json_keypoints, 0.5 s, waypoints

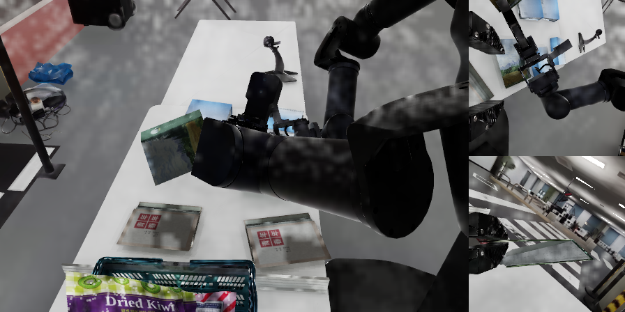R 525 -159 140, 98 7 -20, -11 -62 -78, 2. L 377 3 278, -33 -73 -60, -91 42 0, 69. Camera 443 616 764, 2 -78 -63, -100 -3 0
{"right": {"points": [407.5, -167.5, 164.0, 526.0, -151.8, 148.8, 523.5, -165.6, 131.6]}, "left": {"points": [417.0, 89.7, 350.5, 336.4, 21.1, 278.5, 417.2, -15.9, 278.2]}}

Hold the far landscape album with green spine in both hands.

{"right": {"points": [357.1, -221.9, 172.6, 464.1, -166.5, 170.4, 470.7, -183.2, 161.6]}, "left": {"points": [417.0, 89.4, 350.5, 336.7, 20.7, 278.5, 417.1, -16.1, 278.2]}}
